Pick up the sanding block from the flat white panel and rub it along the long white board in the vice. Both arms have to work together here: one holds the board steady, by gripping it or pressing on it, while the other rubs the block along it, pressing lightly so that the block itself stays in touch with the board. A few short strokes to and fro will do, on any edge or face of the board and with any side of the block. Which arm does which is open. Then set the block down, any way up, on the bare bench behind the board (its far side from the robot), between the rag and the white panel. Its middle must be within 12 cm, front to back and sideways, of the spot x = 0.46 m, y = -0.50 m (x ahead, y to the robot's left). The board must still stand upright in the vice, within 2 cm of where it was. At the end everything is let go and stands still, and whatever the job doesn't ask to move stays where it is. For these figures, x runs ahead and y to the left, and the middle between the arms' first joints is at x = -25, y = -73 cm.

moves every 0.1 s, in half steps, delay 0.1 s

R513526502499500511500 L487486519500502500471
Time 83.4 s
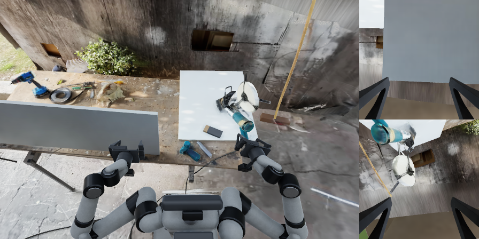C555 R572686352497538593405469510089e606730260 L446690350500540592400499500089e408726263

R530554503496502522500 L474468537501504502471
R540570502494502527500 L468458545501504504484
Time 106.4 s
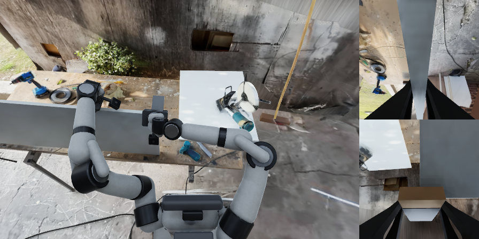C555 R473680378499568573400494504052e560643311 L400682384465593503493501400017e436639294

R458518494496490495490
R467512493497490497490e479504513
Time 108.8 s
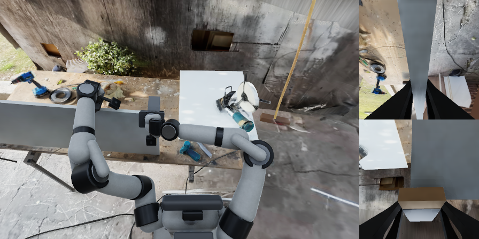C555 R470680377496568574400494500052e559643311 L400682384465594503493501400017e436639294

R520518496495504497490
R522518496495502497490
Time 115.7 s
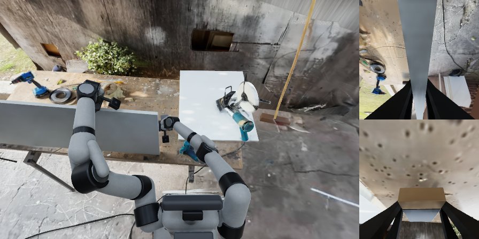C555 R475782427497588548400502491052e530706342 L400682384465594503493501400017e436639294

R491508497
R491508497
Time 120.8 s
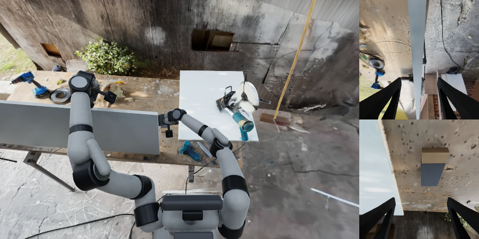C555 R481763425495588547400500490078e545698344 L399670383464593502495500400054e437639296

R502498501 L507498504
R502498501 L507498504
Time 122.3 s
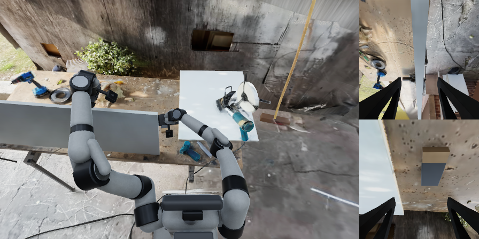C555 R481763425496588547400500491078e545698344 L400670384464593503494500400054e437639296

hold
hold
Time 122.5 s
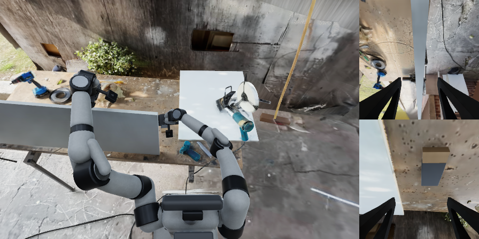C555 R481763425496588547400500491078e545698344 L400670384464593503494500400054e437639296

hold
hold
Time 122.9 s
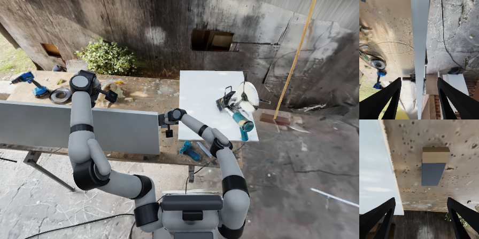C555 R481763425496588547400500491078e545698344 L400670384464593503494500400054e437639296

done
